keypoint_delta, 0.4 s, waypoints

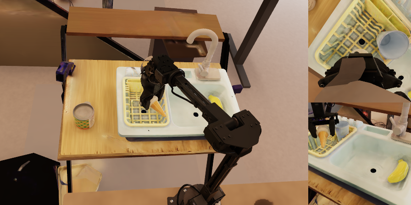R 84 660 497, 1 100 -2, 69 1 72, 41. Camera 752, 11 80 59, 99 -14 0

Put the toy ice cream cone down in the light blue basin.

R557455514525501539469500480
